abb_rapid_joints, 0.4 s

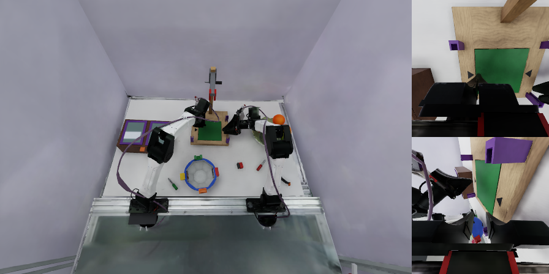R joints 4 126 80 -7 -63 35, 434 -117 77, 21 90 -38, -2 -38 -92, 34. L joints -32 133 113 -40 -14 -25, 477 44 65, 53 -6 -85, -5 -100 4, 0. Camera -132 25 973, 50 -2 -87, -1 -100 2
T_ROB_R: MoveAbsJ [3.7,126.4,80.3,-7.5,-62.9,35.2], vmax, fine, tool0;
T_ROB_R: g_MoveTo 33.8;
T_ROB_L: MoveAbsJ [-32.0,132.7,113.0,-40.1,-13.9,-25.4], vmax, fine, tool0;
T_ROB_L: g_MoveTo 0.0;

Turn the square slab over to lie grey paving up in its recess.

T_ROB_R: g_MoveTo 33.5;
T_ROB_L: MoveAbsJ [-32.5,133.2,113.7,-42.1,-15.5,-25.8], vmax, fine, tool0;
